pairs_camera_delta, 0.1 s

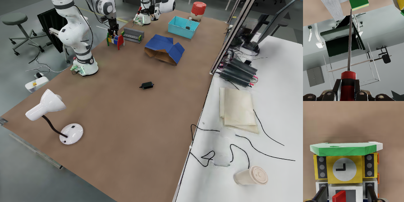R -370 -655 1371, -8 58 81, 46 -70 55, 58. L -116 -891 1360, -91 -9 40, -38 54 -75, 22. Camera 858, 6 -58 -81

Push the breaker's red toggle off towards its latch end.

R: position x=+0 y=-13 z=-12 rotation rx=-0.1 ry=+0.4 rz=-0.7 grip=-1 | L: position x=+12 y=-1 z=-5 rotation rx=-5.6 ry=+0.1 rz=+1.9 grip=-22
